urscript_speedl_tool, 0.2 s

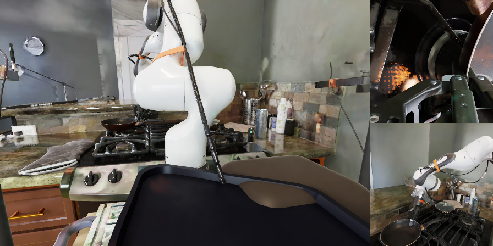R -278 212 1073, -44 87 -25, -74 -50 -46, 4. Camera 295, 0 20 98, 100 2 0

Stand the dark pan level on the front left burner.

speedl(in_tool([0.002, 0.009, -0.016, 0.00, 0.00, 0.00]), a=5)
rq_move(255)
